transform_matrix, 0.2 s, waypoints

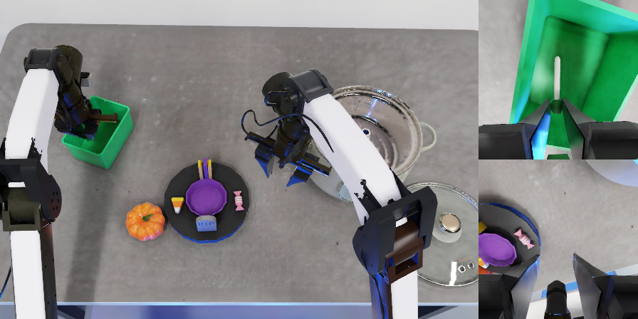R 341 -108 137, -16 12 -98, -47 -88 -3, 38. L 486 313 61, 0 -2 -100, -8 -100 2, 14. Camera -39 -15 904, 48 -2 -88, -1 -100 1
right matrix: 0.869 -0.469 -0.160 0.341 -0.454 -0.883 0.123 -0.108 -0.198 -0.034 -0.980 0.137; gripper: 0.038
left matrix: 0.997 -0.080 0.002 0.486 -0.080 -0.997 -0.021 0.313 0.004 0.021 -1.000 0.061; gripper: 0.014

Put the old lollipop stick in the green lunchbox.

right matrix: 0.980 -0.195 -0.041 0.350 -0.194 -0.981 0.029 -0.095 -0.046 -0.021 -0.999 0.133
left matrix: 0.996 -0.085 0.009 0.486 -0.084 -0.996 -0.031 0.314 0.012 0.030 -0.999 0.033; gripper: 0.000
